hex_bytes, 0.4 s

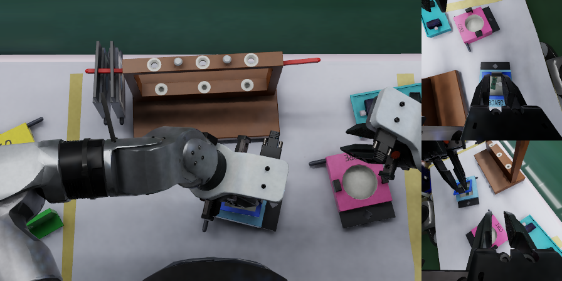R 169 765 170, -71 68 20, 38 13 92, 19. L 53 795 108, 54 83 -13, -22 -1 -98, 18. Camera 847, -1 98 22, 100 1 0

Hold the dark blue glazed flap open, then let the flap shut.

800800800800800800C438127FC85380368081AD4F
